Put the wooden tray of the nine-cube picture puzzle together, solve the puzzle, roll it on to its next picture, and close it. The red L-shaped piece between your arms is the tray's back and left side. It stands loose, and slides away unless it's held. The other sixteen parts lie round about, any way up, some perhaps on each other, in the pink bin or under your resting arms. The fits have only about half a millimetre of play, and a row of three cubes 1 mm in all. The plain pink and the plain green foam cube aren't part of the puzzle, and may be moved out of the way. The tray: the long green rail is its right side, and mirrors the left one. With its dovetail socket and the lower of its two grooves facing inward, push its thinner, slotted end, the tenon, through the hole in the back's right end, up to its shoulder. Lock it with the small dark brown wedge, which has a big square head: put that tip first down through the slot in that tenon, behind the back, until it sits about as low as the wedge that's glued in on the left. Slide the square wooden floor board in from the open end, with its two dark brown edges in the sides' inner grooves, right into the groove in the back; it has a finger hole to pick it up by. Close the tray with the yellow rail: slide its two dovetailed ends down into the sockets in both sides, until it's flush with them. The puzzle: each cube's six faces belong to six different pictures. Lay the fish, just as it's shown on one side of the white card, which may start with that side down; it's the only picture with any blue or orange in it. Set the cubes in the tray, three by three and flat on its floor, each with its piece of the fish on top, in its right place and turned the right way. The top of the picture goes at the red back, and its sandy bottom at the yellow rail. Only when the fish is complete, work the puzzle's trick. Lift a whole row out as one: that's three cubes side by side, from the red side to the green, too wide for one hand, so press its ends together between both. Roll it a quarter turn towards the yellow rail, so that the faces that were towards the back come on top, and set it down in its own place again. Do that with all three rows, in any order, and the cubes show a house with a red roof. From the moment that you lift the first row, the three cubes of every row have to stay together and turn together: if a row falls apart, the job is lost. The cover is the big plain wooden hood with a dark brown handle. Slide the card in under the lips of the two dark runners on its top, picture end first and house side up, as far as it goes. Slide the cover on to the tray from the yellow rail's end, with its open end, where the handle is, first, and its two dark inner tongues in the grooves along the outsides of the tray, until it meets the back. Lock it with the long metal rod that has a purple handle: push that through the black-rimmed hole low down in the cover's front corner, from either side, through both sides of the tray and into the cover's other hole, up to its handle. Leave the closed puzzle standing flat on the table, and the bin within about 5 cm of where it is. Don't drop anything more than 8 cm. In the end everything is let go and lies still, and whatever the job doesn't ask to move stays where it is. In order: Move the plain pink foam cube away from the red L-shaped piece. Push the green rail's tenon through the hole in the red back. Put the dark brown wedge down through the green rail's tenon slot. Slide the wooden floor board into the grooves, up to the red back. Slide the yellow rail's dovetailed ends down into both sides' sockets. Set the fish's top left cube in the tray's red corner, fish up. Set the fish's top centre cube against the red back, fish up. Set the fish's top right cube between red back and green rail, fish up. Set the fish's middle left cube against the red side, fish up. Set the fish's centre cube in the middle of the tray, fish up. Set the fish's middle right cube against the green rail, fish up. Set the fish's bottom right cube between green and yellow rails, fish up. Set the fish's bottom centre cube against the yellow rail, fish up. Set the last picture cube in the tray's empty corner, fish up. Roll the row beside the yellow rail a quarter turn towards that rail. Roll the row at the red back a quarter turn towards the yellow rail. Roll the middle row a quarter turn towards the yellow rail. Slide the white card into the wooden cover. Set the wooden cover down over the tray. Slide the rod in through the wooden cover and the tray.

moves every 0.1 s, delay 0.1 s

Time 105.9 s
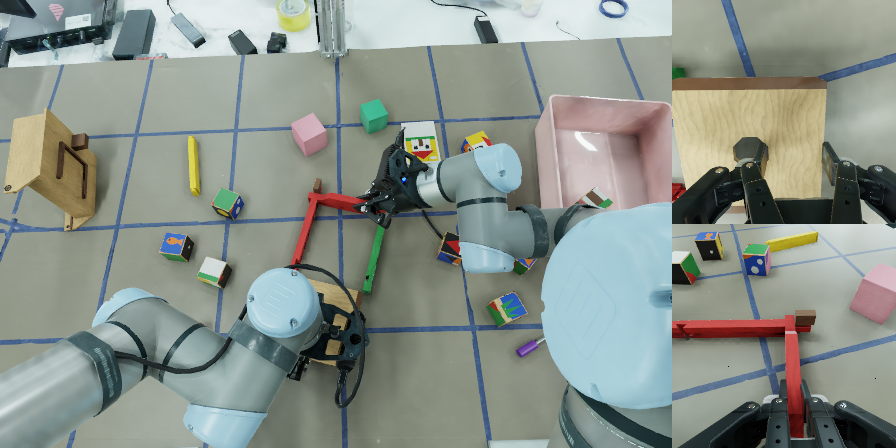C566 R503694347432571519526500597015 L480693276500600500475500403056

L500501499
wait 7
L500508502
L500523507
L501530510
L501526510
L500518507
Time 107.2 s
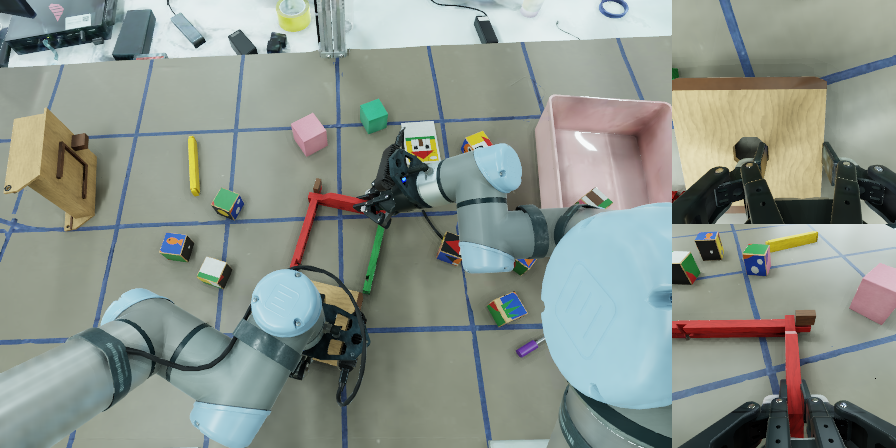C566 R503694347432571519526500597015 L480699278499600500475500403056

L500510504
L500505503
L500502502
hold
